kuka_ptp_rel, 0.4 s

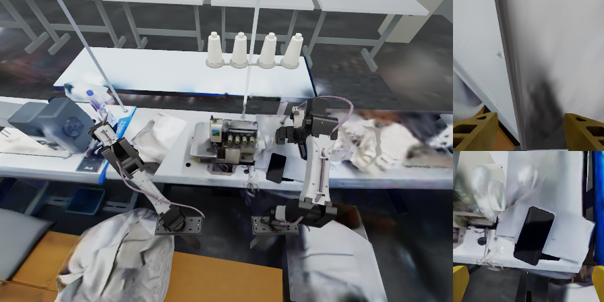R joints -12 76 97 -83 -6 -11, 272 -259 310, 48 1 -88, 1 -100 0, 94. L joints 44 139 121 -84 5 -21, 316 503 41, -8 -19 -98, 91 -41 0, 49. Camera -190 21 929, 54 -2 -84, -1 -100 2

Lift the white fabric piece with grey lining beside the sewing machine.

L: PTP_REL {A1 -0.04, A2 0.36, A3 0.56, A4 -0.50, A5 -0.16, A6 0.26}
L: GRIP(48.2)
